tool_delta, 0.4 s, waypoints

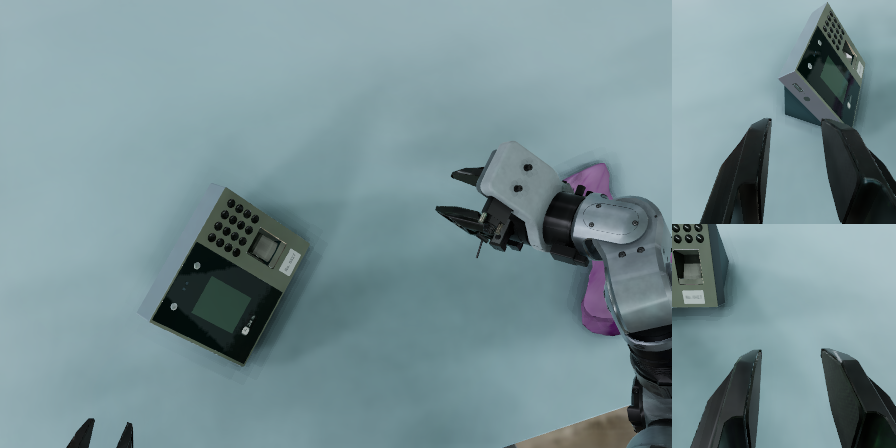R 115 718 163, -75 57 34, 46 7 89, 32. L -197 681 -58, 13 46 88, 99 -1 -15, 28. Camera 847, 0 98 18, 100 0 0

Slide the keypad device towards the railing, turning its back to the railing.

R512493525506500493499 L491511515498496502499
